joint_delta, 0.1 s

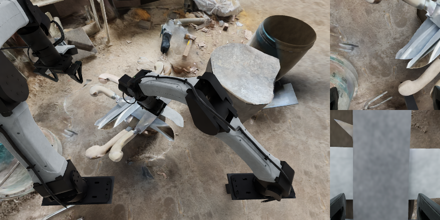R joints 53 154 127 -66 21 90, 343 59 194, 26 -25 -93, -60 -80 5, 71. L joints 14 119 105 -81 2 22, 371 386 361, -6 -6 -100, -14 -99 7, 97. Camera -23 45 820, 49 -4 -87, -3 -100 3

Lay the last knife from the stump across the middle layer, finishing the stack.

R496450474476482502501 L500500500500500500501
